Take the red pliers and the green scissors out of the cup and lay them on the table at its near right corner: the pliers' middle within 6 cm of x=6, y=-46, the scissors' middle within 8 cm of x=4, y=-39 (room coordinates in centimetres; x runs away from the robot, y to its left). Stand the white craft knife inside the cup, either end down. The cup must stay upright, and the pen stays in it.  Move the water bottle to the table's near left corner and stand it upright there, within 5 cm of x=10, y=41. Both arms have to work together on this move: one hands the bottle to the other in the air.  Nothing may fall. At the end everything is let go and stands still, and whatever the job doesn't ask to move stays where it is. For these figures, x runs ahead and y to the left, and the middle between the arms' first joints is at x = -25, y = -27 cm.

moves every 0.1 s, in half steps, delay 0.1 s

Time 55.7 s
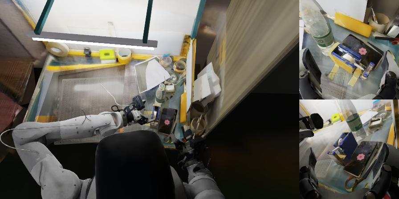C566 R535752323464496593584543534101e538740189 L502747347587531539542496409107e378700298

R460488564503494476500 L438516531504492497500
R465488558503494478500e518552553 L444518529502492498500
R472486561501494476500e523552559 L448526532502492496500
R478492568497496471500 L447532536505492495500
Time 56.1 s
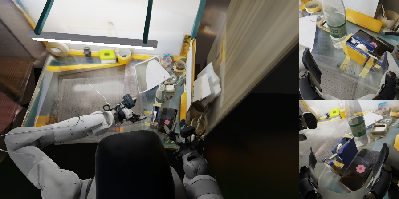C566 R528751334460502592588528538101e540750199 L491750352586527544546498411107e373699293

R485488555500498480500 L456532531502494498500
R488490549500498482500 L467526526502494500500
R492498547496500479500 L473518523502496498500
R492492545498500482500 L475520519502496498500
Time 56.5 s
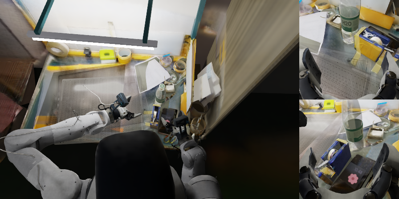C566 R526751345460511591591515538101e543758210 L484754358585524548549499413107e372700291

R493494537498498486500 L478518517
R495496522499498492500 L489512509
R498496518501500494500 L491508507500498498500
R496500518499500492500 L491506507
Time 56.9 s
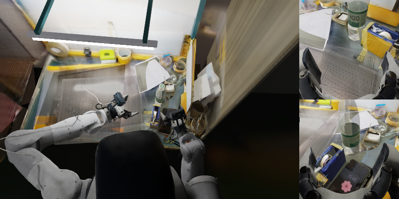C566 R525750351461516591592507539101e545762219 L480757361584522550551499414107e372701291

R496498518499500492500 L491510509
R496496516499500494500 L493508507500498500500
R498500514499500496500 L493506505
R498500514499500494500 L493506505
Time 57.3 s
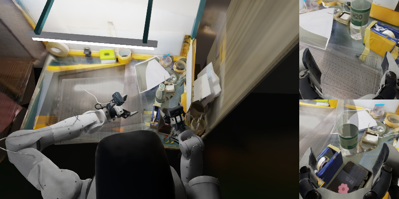C566 R524750354462518591592503538101e545764223 L479758362584522550552499415107e372702291

R498500514499500494500 L493506507502498498500
R497498512499498496500 L493506505
R497498506 L498506502
hold
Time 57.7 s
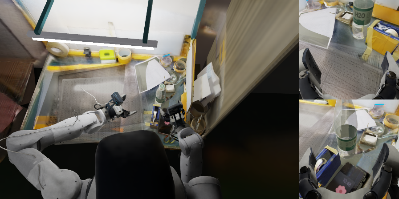C566 R524750357462521590592500538101e545764226 L477759363583521552553500415107e372702291

hold
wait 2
R487506527
R476510551502500498500
R471512559
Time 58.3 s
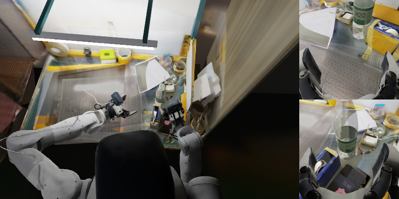C566 R523751360462521590592500539101e545765229 L477759363583521552553500415107e372703291

R473510553
R484506530
R489504527
R488506529
